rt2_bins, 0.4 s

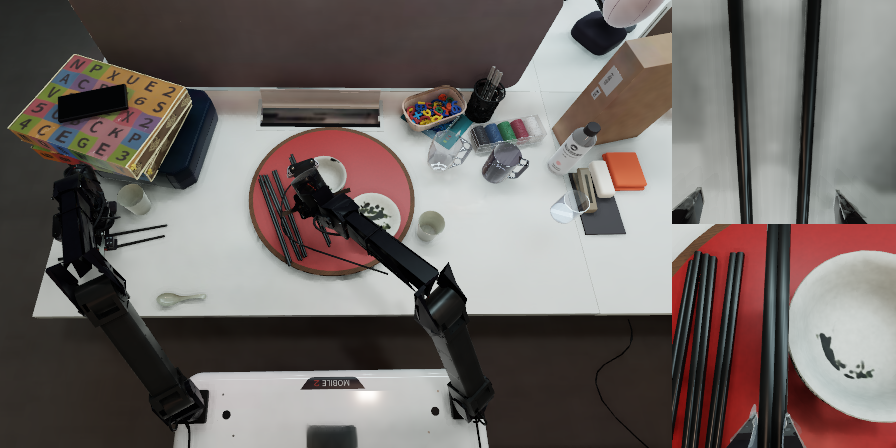R 465 45 115, 58 24 -78, 37 -93 0, 12. L 398 556 40, -5 25 -97, 98 21 0, 60. Camera 3 1 1024, 39 -2 -92, -2 -100 1

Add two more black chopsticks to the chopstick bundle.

0 133 151 95 127 127 125 255 128 128 128 128 128 128 80
